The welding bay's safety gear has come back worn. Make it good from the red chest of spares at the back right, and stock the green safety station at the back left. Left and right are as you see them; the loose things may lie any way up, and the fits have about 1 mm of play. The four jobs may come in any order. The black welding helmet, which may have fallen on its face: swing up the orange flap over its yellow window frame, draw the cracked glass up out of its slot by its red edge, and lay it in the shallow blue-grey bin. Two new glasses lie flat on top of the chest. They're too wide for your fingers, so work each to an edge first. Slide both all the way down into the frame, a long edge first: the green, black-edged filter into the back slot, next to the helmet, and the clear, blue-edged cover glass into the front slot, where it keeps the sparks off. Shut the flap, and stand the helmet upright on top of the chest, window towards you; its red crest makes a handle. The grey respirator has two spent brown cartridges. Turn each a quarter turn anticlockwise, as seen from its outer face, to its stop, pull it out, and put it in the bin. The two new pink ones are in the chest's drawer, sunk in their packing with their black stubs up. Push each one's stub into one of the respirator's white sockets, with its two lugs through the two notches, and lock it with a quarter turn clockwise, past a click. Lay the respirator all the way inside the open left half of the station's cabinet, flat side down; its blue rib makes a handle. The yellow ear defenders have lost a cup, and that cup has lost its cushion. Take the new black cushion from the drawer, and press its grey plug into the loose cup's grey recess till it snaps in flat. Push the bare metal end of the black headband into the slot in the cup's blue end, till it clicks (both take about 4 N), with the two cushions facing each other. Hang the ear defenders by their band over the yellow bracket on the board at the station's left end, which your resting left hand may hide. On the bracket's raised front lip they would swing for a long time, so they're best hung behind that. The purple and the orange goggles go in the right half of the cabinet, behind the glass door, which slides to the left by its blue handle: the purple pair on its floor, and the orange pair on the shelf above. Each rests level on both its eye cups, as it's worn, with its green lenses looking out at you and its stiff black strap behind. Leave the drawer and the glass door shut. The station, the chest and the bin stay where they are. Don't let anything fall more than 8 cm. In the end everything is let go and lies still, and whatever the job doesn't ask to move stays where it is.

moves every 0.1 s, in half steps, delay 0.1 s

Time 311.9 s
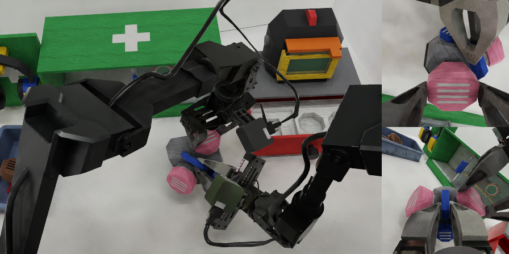C556 R500680351434524571449555434012 L506673360476597491414474455056

L500506504479582492490
L500506504479582492490
L500506502479580492490
L500506502481580492490
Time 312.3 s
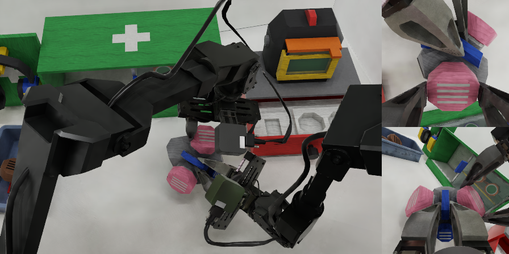C556 R500680351434524571448554434012 L507673360476597491403477508056

L502504502484566495490
L500506500486552495490
L500506500488544497490
L500506500488540497490
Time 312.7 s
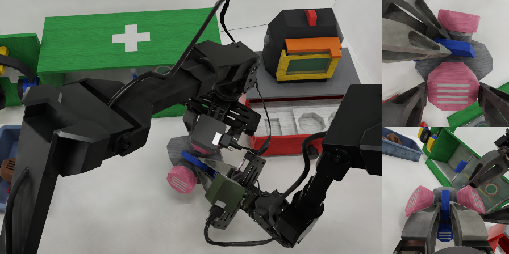C556 R500680351434524571448555434012 L507673360477597492412483545056

L498506500492526497490
L500504500496512500490
L498504500
L500506500
